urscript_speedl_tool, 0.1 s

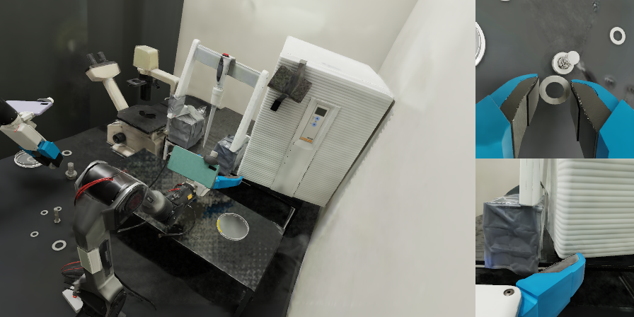R 97 568 786, 44 6 89, 90 -1 -44, 157. L -470 691 764, 25 87 42, 97 -22 -12, 31. Camera 782, 15 54 83, 96 -27 0

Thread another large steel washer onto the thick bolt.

speedl(in_tool([0.000, 0.000, 0.000, 0.00, 0.00, 0.00]), a=5) # right
rq_move(0) # right
speedl(in_tool([0.009, 0.008, 0.012, 0.00, 0.00, 0.00]), a=5) # left
rq_move(223) # left
